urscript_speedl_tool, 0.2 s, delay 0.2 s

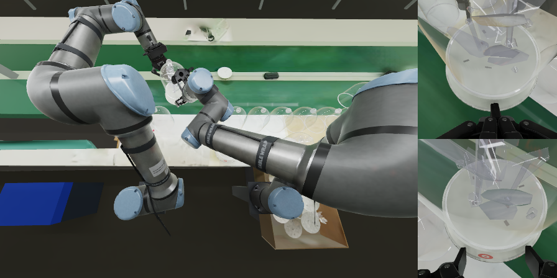R -122 581 433, -32 85 40, 78 0 63, 76. L -220 571 553, 33 85 -41, -78 0 -63, 0. Camera 755, 1 94 33, 100 -1 0

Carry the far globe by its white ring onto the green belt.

speedl(in_tool([0.037, 0.009, 0.034, 0.07, 0.02, -0.13]), a=5) # right
rq_move(36) # right
speedl(in_tool([-0.047, 0.009, -0.017, 0.07, -0.01, -0.13]), a=5) # left
rq_move(255) # left
